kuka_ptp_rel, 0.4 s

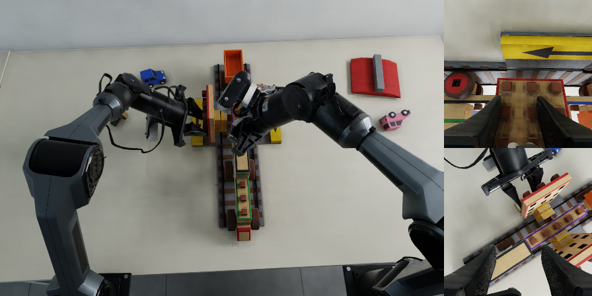R joints 36 99 -85 14 56 -28, 320 -12 211, 26 42 -87, 86 -52 0, 57. L joints -9 125 -84 -55 61 -69, 402 77 83, 1 -71 -71, 100 0 1, 45. Camera -25 34 827, 43 -1 -90, -3 -100 0

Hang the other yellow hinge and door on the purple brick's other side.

R: GRIP(57.8)
L: PTP_REL {A1 0.09, A2 0.04, A3 -0.02, A4 0.02, A5 0.07, A6 0.05}
L: GRIP(0.0)
